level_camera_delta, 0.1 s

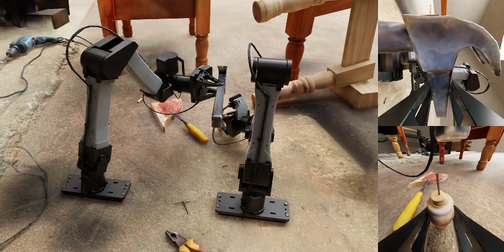R 115 633 968, -68 20 70, 72 0 70, 42. L 93 482 914, 95 -2 -33, -3 -100 -5, 33. Camera 697, -1 57 82, 100 1 0

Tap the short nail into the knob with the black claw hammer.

R508505504497506500458 L498514499492500505467
